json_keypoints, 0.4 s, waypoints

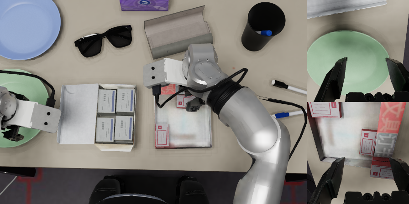R 320 -85 77, -9 0 -100, 99 7 -9, 65. L 247 272 79, -1 0 -100, -99 17 1, 57. Camera 94 -10 905, 24 1 -97, 3 -100 0
{"right": {"points": [330.6, -85.4, 196.9, 277.5, -87.9, 81.3, 361.8, -82.0, 73.6]}, "left": {"points": [248.5, 271.7, 198.8, 209.0, 278.2, 79.3, 285.0, 265.5, 78.4]}}

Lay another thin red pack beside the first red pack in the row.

{"right": {"points": [358.6, -118.2, 197.9, 315.6, -121.5, 78.1, 400.7, -114.3, 77.8]}, "left": {"points": [248.3, 271.7, 199.0, 209.1, 278.1, 79.5, 284.6, 265.5, 78.5]}}
